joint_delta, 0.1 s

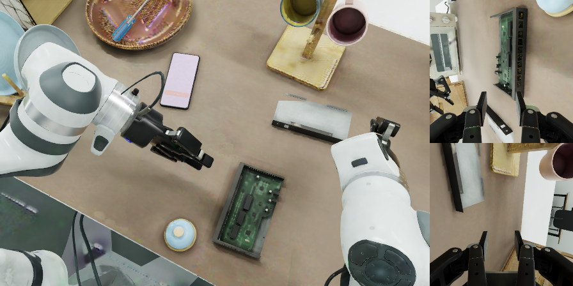R joints -62 -36 80 -150 -34 199 -21, 547 -139 148, 83 5 -56, 56 3 83, 39. L joints -11 -17 -2 -158 -78 121 -138, 367 131 99, 6 -85 -52, -4 52 -85, 39. Camera 155 -4 760, 36 18 -92, 45 -89 0

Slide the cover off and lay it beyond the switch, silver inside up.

R498499502501501500499499 L500505500502498500502501
